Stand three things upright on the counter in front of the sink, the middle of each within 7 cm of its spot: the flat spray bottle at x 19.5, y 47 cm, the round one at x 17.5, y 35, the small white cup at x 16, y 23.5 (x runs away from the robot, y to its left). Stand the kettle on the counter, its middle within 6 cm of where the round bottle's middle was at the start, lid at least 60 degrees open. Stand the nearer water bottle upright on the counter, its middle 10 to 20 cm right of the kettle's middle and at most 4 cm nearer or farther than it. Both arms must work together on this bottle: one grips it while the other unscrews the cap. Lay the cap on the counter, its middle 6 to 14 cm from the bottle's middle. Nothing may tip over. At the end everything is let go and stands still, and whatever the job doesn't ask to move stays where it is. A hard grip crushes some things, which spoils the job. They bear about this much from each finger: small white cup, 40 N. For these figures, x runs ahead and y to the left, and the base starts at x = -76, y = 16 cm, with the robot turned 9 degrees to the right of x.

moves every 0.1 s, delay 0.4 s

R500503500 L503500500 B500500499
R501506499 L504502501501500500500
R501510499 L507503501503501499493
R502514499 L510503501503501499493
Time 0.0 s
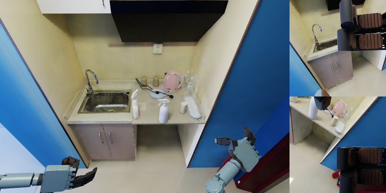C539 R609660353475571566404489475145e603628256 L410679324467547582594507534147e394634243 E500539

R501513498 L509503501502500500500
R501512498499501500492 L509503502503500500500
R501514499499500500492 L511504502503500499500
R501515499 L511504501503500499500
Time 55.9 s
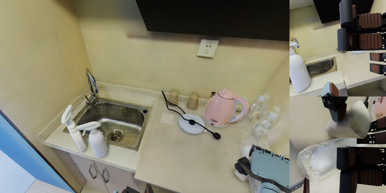C539 R601642315508599507416510447042e599627207 L484645292484517597598492517093e403625206 E500539

R389503533502470507490e488510548
R381497527503468506490e487507554
R382494518503467503490e486503557
R389492509505468501490e486498558
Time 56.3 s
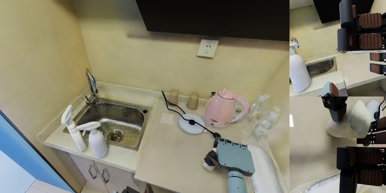C539 R565648330494600507438502422042e595631221 L484645292484517597598492517093e403625206 E500539

R400492502505469499490e487493557
R415495498505471496490e488488554
R432498497505475495490e489485550
R449500498505480494490e490483544
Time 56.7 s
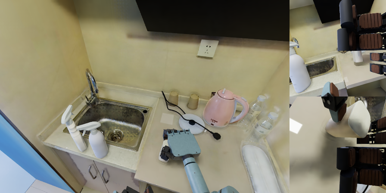C539 R514647337485599507483504402042e589632243 L484645292484517597598492517093e403625206 E500539

R461501500505483493490e491482538
R473502502504487494490e493484529
R483501503503492496490e495488521
R491500503502495497490e497492513
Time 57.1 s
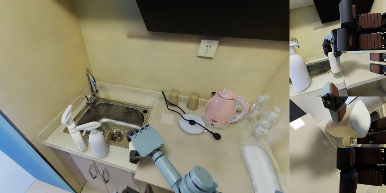C539 R483646335490599508522510403042e585627264 L484645292484517597598492517093e403625206 E500539

R497500501e499498504
hold
hold
hold
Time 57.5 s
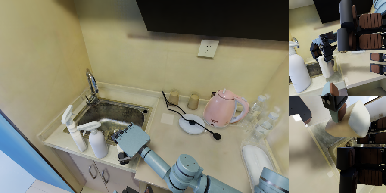C539 R474647336496599512537512408042e582622274 L484645292484517597598492517093e403625206 E500539

hold
R500502500
R500505500
R500509500e494508484
R500511500e492509480
R500513499
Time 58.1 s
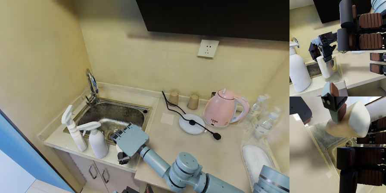C539 R474647336496599512537513408042e582622274 L484645292484517597598492517093e403625206 E500539

R500512499
R500509500
R500507500
R500503499500500500538
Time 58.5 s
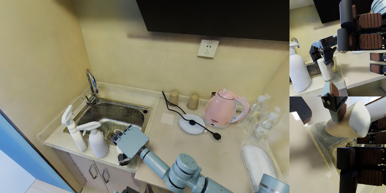C539 R474651336496599512537513408041e580624269 L484645292484517597598492517093e403625206 E500539

R500501500500501500538
R501501500500501500521
hold
hold
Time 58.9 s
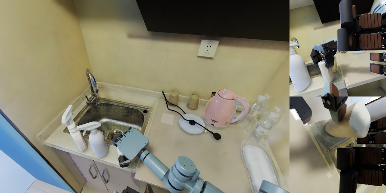C539 R474654336496599512537513408047e578625266 L484645292484517597598492517093e403625206 E500539

hold
R501496500
R502491499
R503488499500499500508
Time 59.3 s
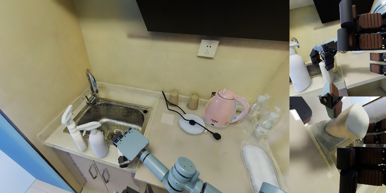C539 R474654336496599512537513408068e578625266 L484645292484517597598492517093e403625206 E500539

R503487499500499501508
R503489500e505500503
R503489499501500500506
R503488498500501500506
R502488499
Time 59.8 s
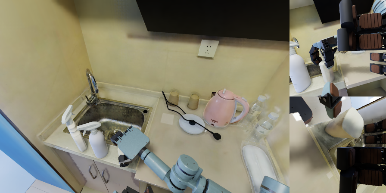C539 R475649335495599511537512408075e581624269 L484645292484517597598492517093e403625206 E500539

R502488499500500500492
R502487499500500500492
R501488500
R501489500500500500484
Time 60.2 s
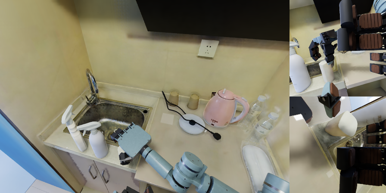C539 R476644335495599512537513408080e583623272 L484645292484517597598492517093e403625206 E500539

R501490500500500500482e500501498
R500494500e499503495
hold
hold
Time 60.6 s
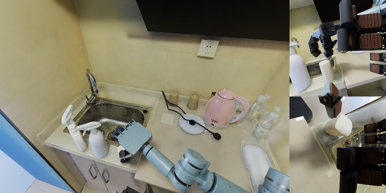C539 R477639334495599512537513408058e585622274 L484645292484517597598492517093e403625206 E500539

hold
hold
R502499504e501500501
R507494513502503500500e500499501
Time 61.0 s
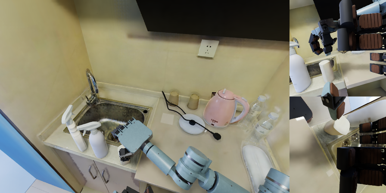C539 R477638335496599512536513408053e585622274 L484645292484517597598492517093e403625206 E500539

R514486526503507500500e499498502
R522479538504509499500e498497504
R531474546505512498500e498496505
R541470554505515498500e498495506
R550467557505516497500e498494507
R561466559504518496500e498493508
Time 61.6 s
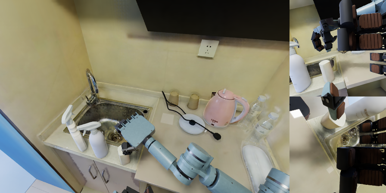C539 R482632345498598517529517406053e584621275 L484645292484517597598492517093e403625206 E500539

R568467557503519497500e498492509
R577468554502520497500e499491509
R584472547500520496500e499490510
R588476540498519496500e500490510
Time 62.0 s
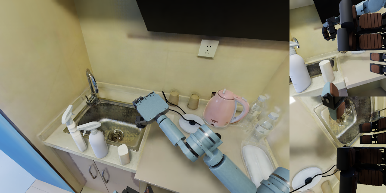C539 R504618370509597524506524403053e583618278 L484645292484517597598492517093e403625206 E500539

R591481534496519497500e501489511
R590487525495517497500e502489511
R589492518494516497500e503489510
R585498511492515499500e503488510
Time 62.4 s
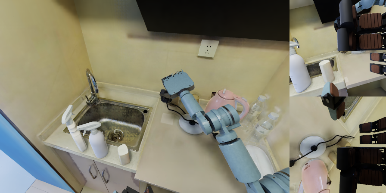C539 R541605391523595520478526406053e583614282 L484645292484517597598492517093e403625206 E500539

R578502504492512499500e504489510
R571505500492510500500e505490508
R562509497492508500500e505490508
R553511494493506501500e505492507
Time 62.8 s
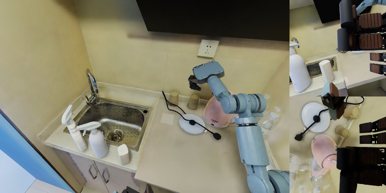C539 R581601400532595504456518412053e584609286 L484645292484517597598492517093e403625206 E500539

R545511493493505501500e504493506
R535510494494504501500e504493505
R527509494496503501500e504495504
R519507495497502501500e503497502
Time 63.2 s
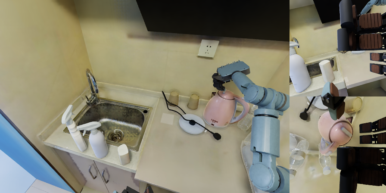C539 R609605399533594488445509417053e586605290 L484645292484517597598492517093e403625206 E500539

R511505497e502498502
R503502500e500499501
R500501500
hold
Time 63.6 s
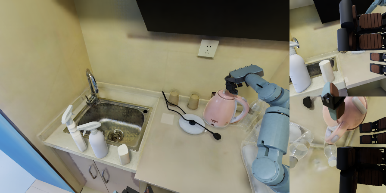C539 R622609396531593480441502419053e587603292 L484645292485517597598492517093e403625206 E500539

hold
hold
R503502498
R506505495
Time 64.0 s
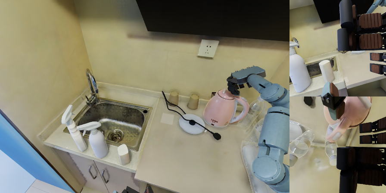C539 R623610396531593479441501419053e588603292 L484645292484517597598492517093e403625206 E500539

R508508493
R508509492
R508507493
R507508494
R507510494
R506509495
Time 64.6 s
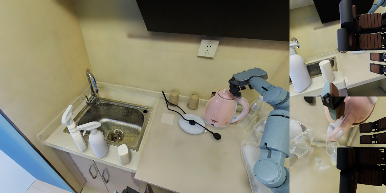C539 R626612394531593479441501419053e589605290 L484645292484517597598492517093e403625206 E500539

R504510497
R503513499
R502511499
R501511499500501500494
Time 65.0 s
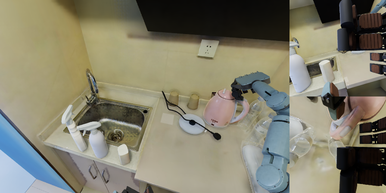C539 R628616391531593479442501419053e591608288 L484645292484517597598492517093e403625206 E500539

R502513500500501500494
R501509500
R501507502
R501509504
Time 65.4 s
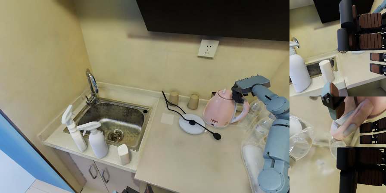C539 R630620391531593479441502419052e592610286 L484645292484517597598492517093e403625206 E500539

R500508504
R500506504
R500503502500500500460
R500501500500500500460
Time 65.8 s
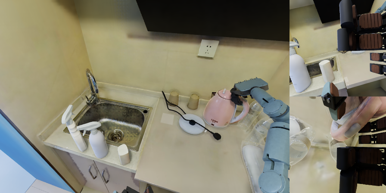C539 R630624392530593479441501420048e592611285 L484645292484517597598492517093e403625206 E500539

R500500500500500500494
R500500500500500500493
R500500500500500500493
R498499501
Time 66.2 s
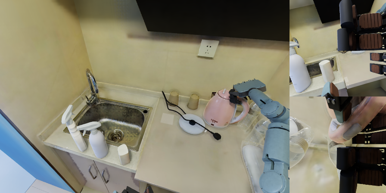C539 R630626392531593478441501420021e593611285 L484645292484517597598492517093e403625206 E500539

R496497503
R493494505
R491493507
R494495505
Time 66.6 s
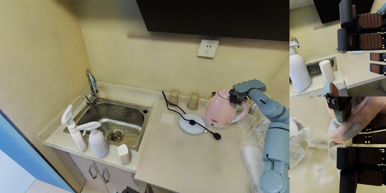C539 R630626393531593478441501420021e592610285 L484645292484517597598492517093e403625206 E500539

R494495504
R492494506
R491493507
R491494507
